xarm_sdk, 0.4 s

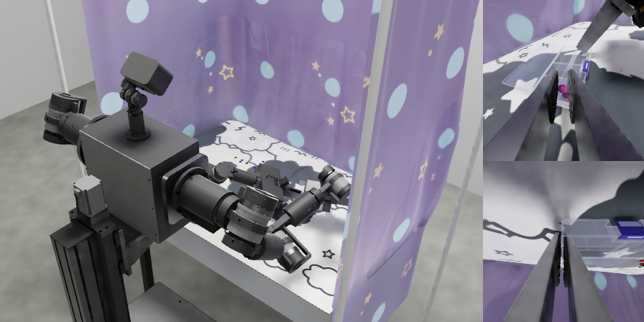R 601 -265 28, 53 21 -82, -39 92 -1, 2. L 557 -154 39, 66 -61 -44, -72 -68 -16, 9. Camera -773 -1010 1260, 63 53 -56, 64 -76 0
right.set_servo_cartesian([600.6, -265.4, 27.9, -179.3, 34.7, -156.9])
right.set_gripper_position(21)
left.set_servo_cartesian([557.5, -153.8, 39.1, -160.1, -62.4, -64.6])
left.set_gripper_position(92)

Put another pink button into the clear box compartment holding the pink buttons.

right.set_servo_cartesian([602.2, -267.6, 28.6, -179.4, 34.6, -156.8])
right.set_gripper_position(0)
left.set_servo_cartesian([558.5, -154.7, 39.2, -159.9, -62.4, -64.8])
left.set_gripper_position(241)
